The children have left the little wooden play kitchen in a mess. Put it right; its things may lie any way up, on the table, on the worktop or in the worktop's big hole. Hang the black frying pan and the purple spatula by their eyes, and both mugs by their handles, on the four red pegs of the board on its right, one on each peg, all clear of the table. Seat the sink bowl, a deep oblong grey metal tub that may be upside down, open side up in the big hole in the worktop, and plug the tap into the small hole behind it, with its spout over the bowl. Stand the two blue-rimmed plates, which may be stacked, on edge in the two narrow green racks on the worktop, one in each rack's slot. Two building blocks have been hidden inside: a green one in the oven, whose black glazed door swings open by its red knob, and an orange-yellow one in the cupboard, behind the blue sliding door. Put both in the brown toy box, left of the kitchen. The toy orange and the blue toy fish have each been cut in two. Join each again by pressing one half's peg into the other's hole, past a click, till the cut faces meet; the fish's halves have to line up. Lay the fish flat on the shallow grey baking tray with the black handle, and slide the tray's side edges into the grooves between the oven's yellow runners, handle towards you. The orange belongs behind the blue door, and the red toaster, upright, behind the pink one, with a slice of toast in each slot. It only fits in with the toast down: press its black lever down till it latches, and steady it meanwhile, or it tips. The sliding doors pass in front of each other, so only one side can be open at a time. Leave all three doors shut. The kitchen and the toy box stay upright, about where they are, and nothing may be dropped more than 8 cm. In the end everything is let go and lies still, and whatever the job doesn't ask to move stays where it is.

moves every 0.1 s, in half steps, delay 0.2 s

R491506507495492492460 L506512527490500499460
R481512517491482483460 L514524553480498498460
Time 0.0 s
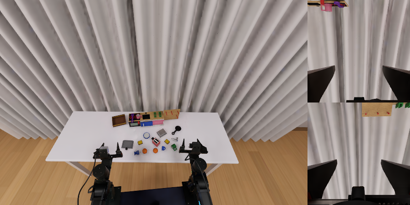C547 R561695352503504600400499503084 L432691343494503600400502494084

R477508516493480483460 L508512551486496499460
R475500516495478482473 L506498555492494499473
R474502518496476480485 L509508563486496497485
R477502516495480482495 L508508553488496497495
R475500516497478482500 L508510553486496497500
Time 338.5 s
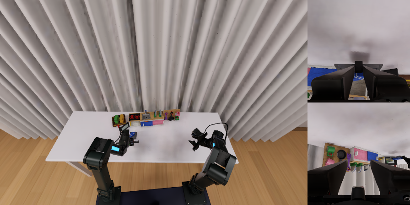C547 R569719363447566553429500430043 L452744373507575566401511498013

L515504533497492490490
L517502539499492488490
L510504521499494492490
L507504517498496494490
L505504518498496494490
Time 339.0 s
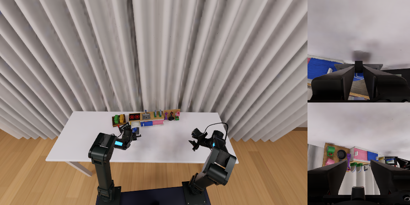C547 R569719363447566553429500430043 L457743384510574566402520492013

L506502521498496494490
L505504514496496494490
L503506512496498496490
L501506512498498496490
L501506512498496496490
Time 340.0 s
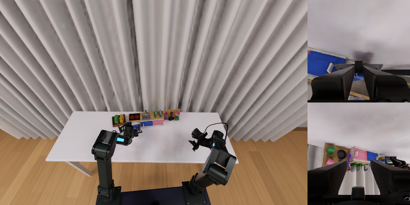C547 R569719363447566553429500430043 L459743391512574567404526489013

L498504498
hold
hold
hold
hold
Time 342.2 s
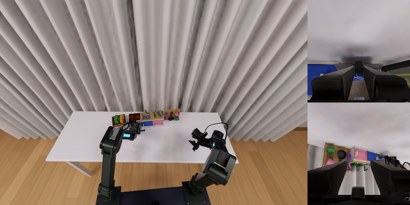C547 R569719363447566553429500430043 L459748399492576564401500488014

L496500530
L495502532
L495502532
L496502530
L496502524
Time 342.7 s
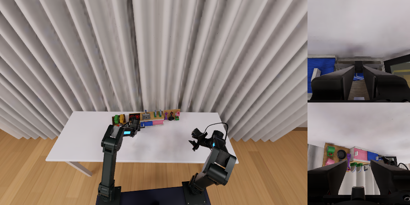C547 R569719363447566553429500430043 L458748407492576564401499488014

L499502518
L499502510
L499502510
L499502512
L499502514
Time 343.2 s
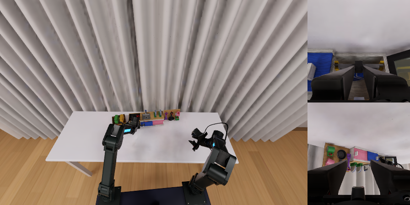C547 R569719363447566553429500430043 L457748412492576564401499488014

L499502514
L499502512
L500502506
hold
hold
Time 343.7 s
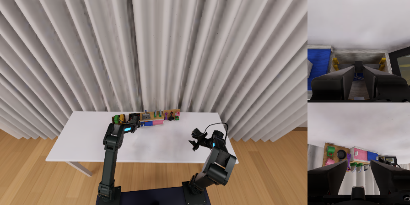C547 R569719363447566553429500430043 L457748415492577564401499488014

hold
hold
hold
hold
L500500500500500500514
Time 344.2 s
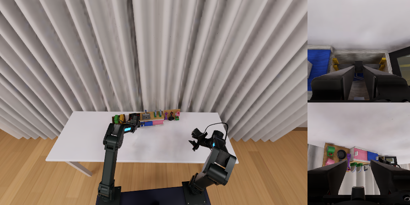C547 R569719363447566553429500430043 L457748416492577564401499488014

L500502500500500500513
L500502500500500500511
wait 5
L502498480
L505494460
L506490450
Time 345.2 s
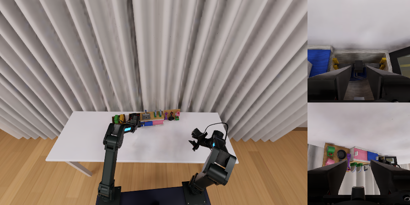C547 R569719363447566553429500430043 L457748415492577564401499488025

L510486453
L486454453504498498505
L462422451506498500505
L433408463508498501500
L416422467506500500500
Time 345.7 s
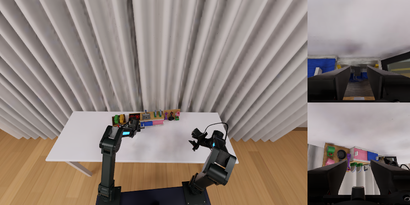C547 R569719363447566553429500430043 L456743403492577564401499489028

L416450475
L429466482502504500500
L441476487
L461482491502504500500
L466494493
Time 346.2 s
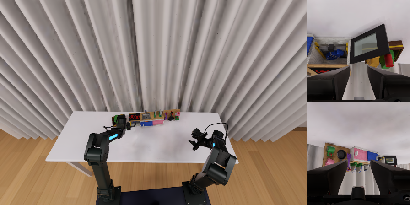C547 R569719363447566553429500430043 L439729398491573567401500488029

L470506494502502500500
L470506498
L474502500504502500500
L482502499
L486502499
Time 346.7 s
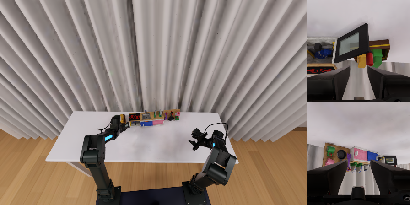C547 R569719363447566553429500430043 L429728397491572568401499488029

L486502499504502500500
L486504499
L486502499
L490500499
L494500500
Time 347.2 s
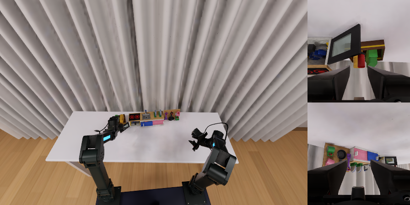C547 R569719363447566553429500430043 L426729396492571570401499489029

hold
hold
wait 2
L499506508
L499514516
L498518522
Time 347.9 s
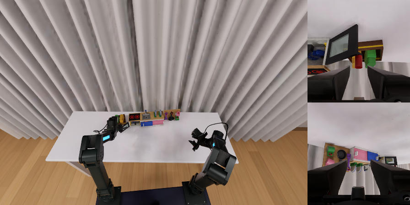C547 R569719363447566553429500430043 L424730396492571570401500489029

L498516522
L499510518
L499506514
L499500510
L500498506
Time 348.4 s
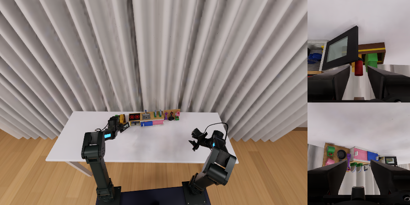C547 R569719363447566553429500430043 L424734400492571570401500489029

L500498502502500500480
L500498502502500500480
L500498502500500500487
L500500500500500500495
L509502487500500500495
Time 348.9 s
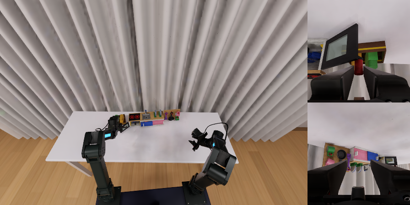C547 R569719363447566553429500430043 L424734401492571570401500489015

L516502475500500500495
L529502462500498500504
L540502457
L555502460
L563500463
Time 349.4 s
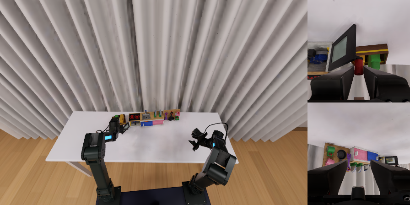C547 R569719363447566553429500430043 L428734396493570571400500490015

L548500476
L551500486
L561500493
L553500494
L552500504
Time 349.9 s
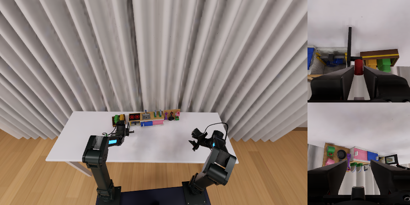C547 R569719363447566553429500430043 L441734390492570571401499489015

L555500510
L547500512
L540500521
L550500532
L538500525
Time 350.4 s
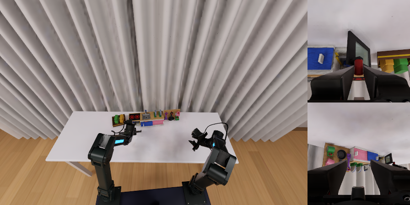C547 R569719363447566553429500430043 L454734392493570571400500490015

L526500528
L527500536
L527500538
L512500521
L507500519
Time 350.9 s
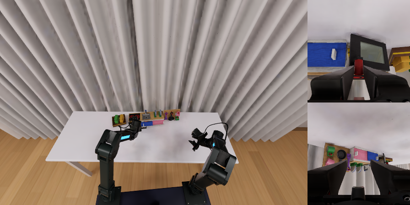C547 R569719363447566553429500430043 L463734401493570571400500490015

L506500521
L504500522
L503500518
L503500516
L501500514
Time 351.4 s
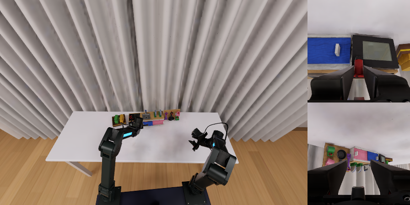C547 R569719363447566553429500430043 L466734406493570571401500490015

L501500512
L501500512
L501500510
L500500506
hold
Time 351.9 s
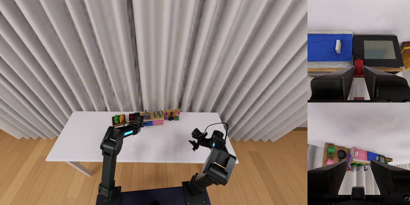C547 R569719363447566553429500430043 L466734410492571570401500489015

hold
hold
L500500502500500500514
L500500502500500500512
L500500500500500500508
